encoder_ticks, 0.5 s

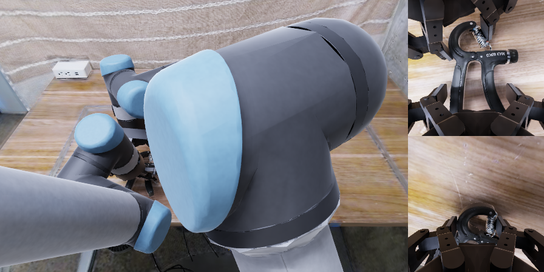R joints -148 -49 79 -107 -87 11, 486 228 38, -20 -7 -98, 35 -94 -1, 56. L joints -206 -85 148 -169 -85 -18, 413 223 37, 29 -4 -96, -13 -99 0, 85. Camera 14 40 632, 69 1 -73, 0 -100 -1
364,1489,2943,826,1055,2178,56,-296,1084,3727,125,1084,1844,85

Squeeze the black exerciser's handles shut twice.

364,1484,2937,836,1054,2180,16,-303,980,3721,238,1083,1836,85
